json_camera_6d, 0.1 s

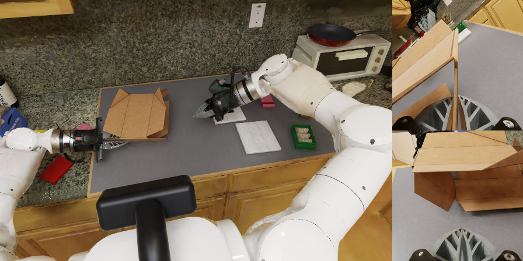R 4 -48 849, -83 37 41, 4 -69 72, 0. L -234 33 847, 94 2 34, 2 99 -12, 3. Camera 735, 0 -72 -69
{"right": {"position": [0.004, -0.048, 0.849], "rotation": [-0.549, -0.617, -0.564, 0.040, -0.694, 0.719], "gripper": 0.000}, "left": {"position": [-0.234, 0.033, 0.847], "rotation": [0.335, -0.121, -0.934, 0.021, 0.992, -0.121], "gripper": 0.003}}

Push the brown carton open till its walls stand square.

{"right": {"position": [0.004, -0.049, 0.848], "rotation": [-0.548, -0.617, -0.565, 0.040, -0.694, 0.719], "gripper": 0.000}, "left": {"position": [-0.222, 0.039, 0.829], "rotation": [0.332, -0.248, -0.910, 0.012, 0.966, -0.259], "gripper": 0.000}}
